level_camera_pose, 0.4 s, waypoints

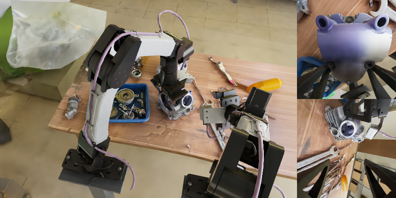R 233 707 539, -33 53 78, -10 -84 53, 79. L 76 746 602, 5 100 -8, 58 -10 -81, 81. Camera 829, 0 78 62, 100 0 0
R558677385467553578490416553079 L519686401505600492558490419081

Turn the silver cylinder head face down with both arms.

R570663389477540589491408539078 L521688400500600499562500422090
